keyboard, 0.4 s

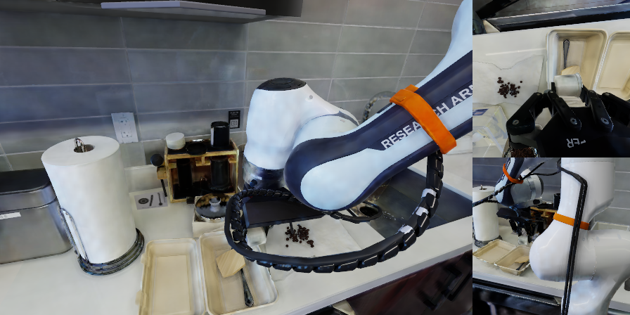R 52 396 389, -5 99 12, -97 -2 -23, 46. Camera 550, 1 46 89, 100 -3 0

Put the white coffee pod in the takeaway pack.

> a16 f29 s25 l1 x38
